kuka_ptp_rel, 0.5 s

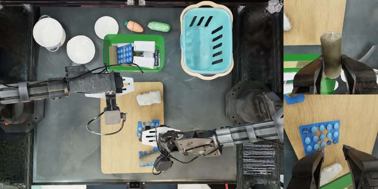R joints 17 7 27 -17 34 -58, -90 -48 71, 3 41 -91, 3 91 41, 31. L joints 8 12 3 1 83 92, 66 89 139, -2 13 -99, -12 98 13, 26. Camera 16 -9 868, 4 -2 -100, 0 -100 2

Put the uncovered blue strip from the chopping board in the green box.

R: PTP_REL {A1 0.12, A2 -0.10, A3 0.21, A4 -0.48, A5 -0.26, A6 0.64}
R: GRIP(30.4)
L: PTP_REL {A1 1.91, A2 -1.91, A3 1.53, A4 0.74, A5 0.48, A6 6.66}
L: GRIP(15.2)
